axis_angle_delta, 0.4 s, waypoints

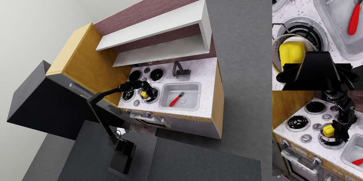R 335 -35 52, 5 11 -99, -48 -87 -12, 6. Camera -1 -503 731, 38 61 -69, 30 -79 -54

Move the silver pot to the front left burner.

position: -0.4 14.1 0.7; rotation: -0.22 0.37 -0.90 1.0; gripper: 0.0
